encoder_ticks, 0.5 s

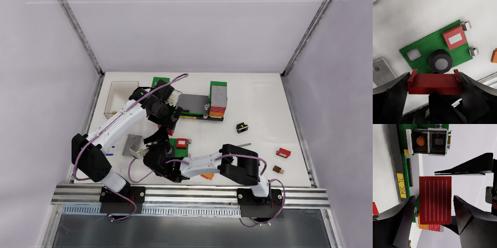R joints 81 117 72 25 64 -70, 238 126 168, 95 27 -16, 16 2 99, 59. L joints -34 90 84 -61 2 -8, 269 110 180, 31 -25 -92, -46 -88 9, 72. Camera -173 12 956, 50 1 -87, 2 -100 -1
2970,3384,2868,2328,2771,1251,59,1656,3067,3001,1357,2076,1959,72

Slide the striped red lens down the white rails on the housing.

2988,3357,2852,2307,2788,1271,61,1655,3067,3002,1357,2076,1959,31
